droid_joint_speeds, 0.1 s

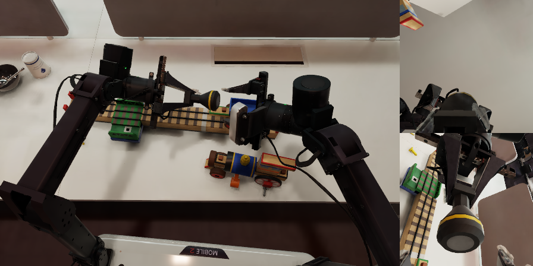R joints 26 83 90 -33 -37 -73, 339 -32 359, 38 85 -37, 65 4 76, 65. L joints -12 99 102 -47 69 -105, 370 62 331, 4 -97 -25, 88 -8 47, 30. Camera 15 5 878, 43 4 -90, 8 -100 0

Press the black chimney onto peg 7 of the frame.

[0.05, 0.08, 0.01, 0.08, 0.04, 0.01, 0.25, 0.00, 0.00, 0.00, 0.00, 0.00, 0.00, 1.00]
